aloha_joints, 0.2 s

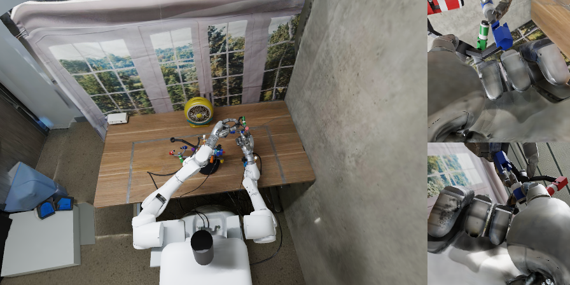R joints -51 -19 -16 -75 78 35 41, 569 -243 342, 8 53 84, -100 5 6, 13, tips -33 -154 235, -33 -176 236, -11 -149 138, 8 -150 135, 27 -154 126. L joints 26 15 46 -109 -29 27 23, 589 -214 396, 8 -100 4, 95 6 -32, 26, tips -53 149 232, -52 184 232, -27 152 133, -6 155 129, 17 164 122. Camera -182 -35 1406, 55 -3 -84, -7 -100 -1
[0.451, 0.263, 0.805, -1.907, -0.498, 0.474, 0.406, 0.28, -0.053, 0.149, 0.232, -0.052, 0.184, 0.232, -0.027, 0.152, 0.133, -0.006, 0.155, 0.129, 0.017, 0.164, 0.122, -0.891, -0.332, -0.273, -1.309, 1.358, 0.612, 0.718, 0.14, -0.033, -0.154, 0.235, -0.033, -0.176, 0.236, -0.011, -0.149, 0.138, 0.008, -0.150, 0.135, 0.027, -0.154, 0.126]

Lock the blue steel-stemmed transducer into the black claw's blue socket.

[0.451, 0.263, 0.805, -1.907, -0.498, 0.474, 0.406, 0.00, -0.053, 0.149, 0.232, -0.052, 0.184, 0.232, -0.027, 0.152, 0.133, -0.006, 0.155, 0.129, 0.017, 0.164, 0.122, -0.897, -0.310, -0.281, -1.312, 1.344, 0.636, 0.683, 0.00, -0.033, -0.154, 0.235, -0.033, -0.176, 0.236, -0.011, -0.149, 0.138, 0.008, -0.150, 0.135, 0.027, -0.154, 0.126]
